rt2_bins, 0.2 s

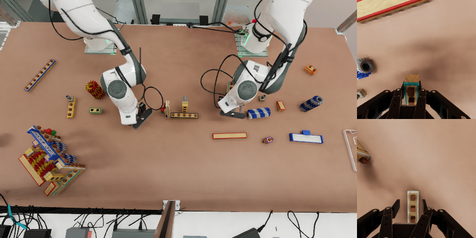R 538 -204 45, -1 -1 -100, 77 -64 0, 57. L 441 308 55, -27 10 -96, -20 -98 -4, 32. Camera 839 24 935, -32 0 -95, -1 100 0

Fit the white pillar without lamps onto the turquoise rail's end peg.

0 128 128 123 128 128 128 88 128 128 128 128 128 128 255
